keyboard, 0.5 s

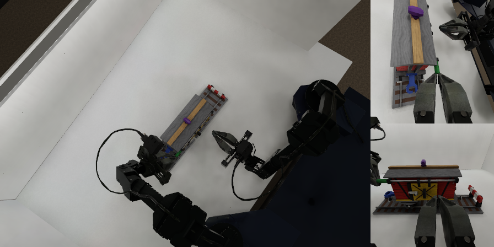R 104 1168 214, -77 10 63, 64 0 77, 0. L -42 1151 127, 71 64 29, 62 -38 -68, 0. Camera 1280, 0 98 21, 100 0 0

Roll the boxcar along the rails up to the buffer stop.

L> d14 w18
